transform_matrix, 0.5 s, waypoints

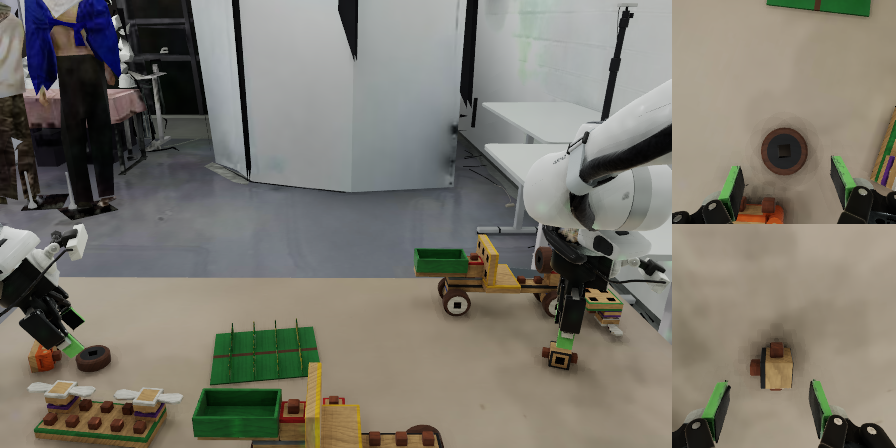R 585 -402 55, 0 0 -100, -94 35 0, 66. L 575 381 53, 19 -46 -87, -92 -39 0, 76. Camera -138 -20 528, 93 -1 -36, -1 -100 0
right matrix: -0.354 -0.935 -0.001 0.585 -0.935 0.354 0.005 -0.402 -0.004 0.003 -1.000 0.055; gripper: 0.066
left matrix: 0.336 -0.922 0.191 0.575 -0.800 -0.387 -0.458 0.381 0.496 0.002 -0.868 0.053; gripper: 0.076

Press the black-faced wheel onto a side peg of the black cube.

right matrix: -0.354 -0.935 0.000 0.585 -0.935 0.354 0.007 -0.402 -0.007 0.002 -1.000 0.021; gripper: 0.063
left matrix: 0.336 -0.923 0.189 0.575 -0.801 -0.385 -0.458 0.381 0.495 0.002 -0.869 0.054
